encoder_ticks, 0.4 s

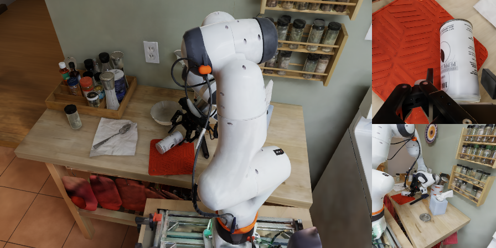R joints 30 17 -18 -138 59 122 1, 374 222 41, -32 61 -73, 66 69 29, 66. Camera -449 115 964, 70 5 -71, 8 -100 0
2391,2244,1846,478,2722,3440,2062,66

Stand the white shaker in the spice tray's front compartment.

2388,2270,1856,494,2746,3453,2036,65
